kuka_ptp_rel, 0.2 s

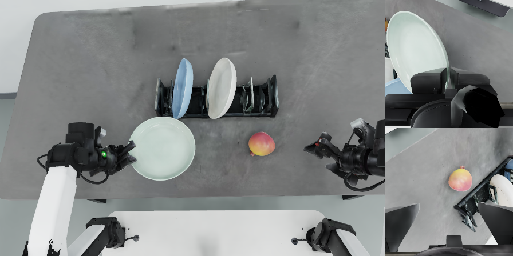R joints -16 61 60 -77 -32 16, 197 -263 180, 29 47 -83, 39 73 56, 87. L joints 3 64 51 -66 26 -23, 207 239 121, 20 -44 -88, -36 80 -48, 5. Camera -1 0 916, 36 8 -93, 2 -100 -7

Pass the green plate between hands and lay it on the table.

R: PTP_REL {A1 -12.08, A2 4.19, A3 2.04, A4 -5.23, A5 0.03, A6 -11.05}
R: GRIP(88.0)
L: PTP_REL {A1 14.33, A2 4.48, A3 -1.31, A4 -1.15, A5 0.82, A6 14.35}
L: GRIP(0.0)
